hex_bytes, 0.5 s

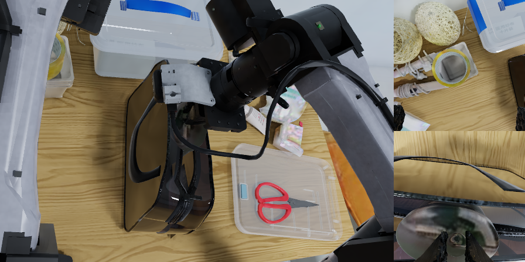R 204 499 285, -15 99 6, -14 -8 99, 17. L -26 401 355, 6 88 47, 99 2 -17, 94. Camera 718, 35 83 43, 92 -39 0

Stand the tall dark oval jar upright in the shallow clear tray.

8167DB74F78E8237EAFFF800800800800800800000
